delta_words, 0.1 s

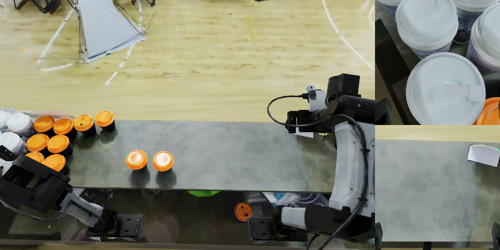R 371 586 397, 1 89 46, 100 -1 -1, 98. L -735 726 322, -60 71 38, 54 1 84, 97. Camera 890, -1 83 56, 100 2 0

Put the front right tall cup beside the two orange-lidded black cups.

R right 0 tipaway 0 L right 3 down 29 away 3 tipnear 1 tipright 3 open 1
